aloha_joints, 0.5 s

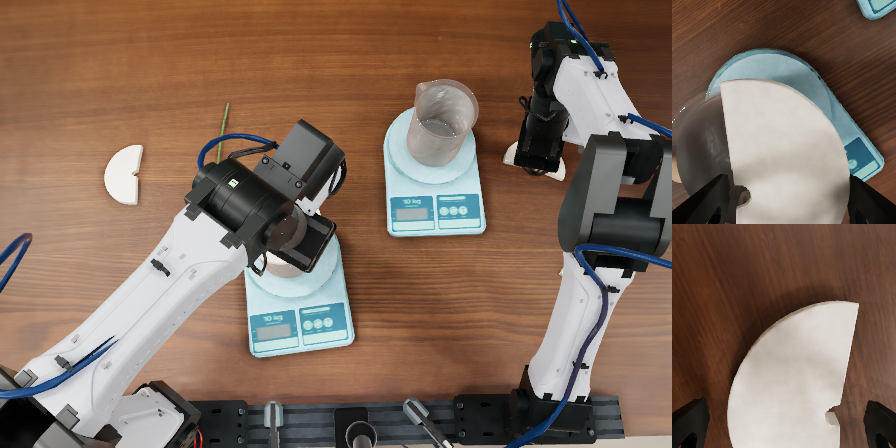R joints -5 133 103 -63 11 103, 423 -327 17, -7 -20 -98, -95 33 0, 76. L joints -38 85 76 -68 -2 -6, 240 70 182, 19 -12 -97, -53 -85 0, 55. Camera 29 29 889, 30 -2 -95, -2 -100 1
[-0.661, 1.488, 1.326, -1.192, -0.036, -0.101, 0.59, -0.090, 2.318, 1.798, -1.102, 0.196, 1.806, 0.82]

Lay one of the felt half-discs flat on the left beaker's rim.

[-0.663, 1.504, 1.317, -1.186, -0.029, -0.088, 0.20, -0.094, 2.322, 1.801, -1.104, 0.197, 1.809, 0.79]
